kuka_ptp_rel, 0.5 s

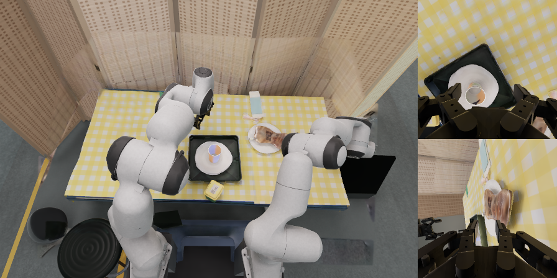R joints -8 55 -44 -97 86 72 -105, 552 -466 101, 34 86 -37, -14 -34 -93, 30. L joints -51 13 32 -115 -9 126 -121, 554 49 226, 0 0 -100, 89 -46 1, 85. Camera -158 17 1255, 51 0 -86, 4 -100 3

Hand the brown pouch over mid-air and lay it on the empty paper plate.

R: PTP_REL {A1 -0.44, A2 -5.94, A3 0.34, A4 -1.39, A5 -3.55, A6 0.33, A7 2.75}
R: GRIP(84.9)
